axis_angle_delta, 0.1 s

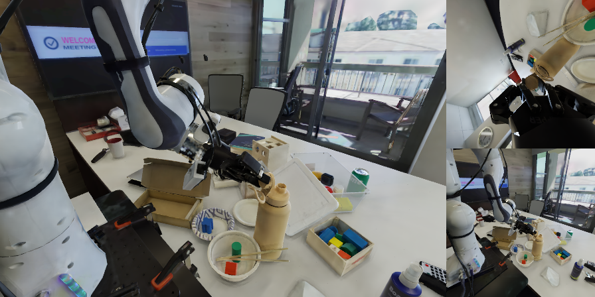R 420 -156 284, 51 -69 -52, 21 68 -70, 39. Camera 50 -394 593, 63 64 -44, 71 -71 -2

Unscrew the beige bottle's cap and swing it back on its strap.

position: -1.6 1.0 -0.9; rotation: -0.33 -0.94 0.03 15.0; gripper: 0.0
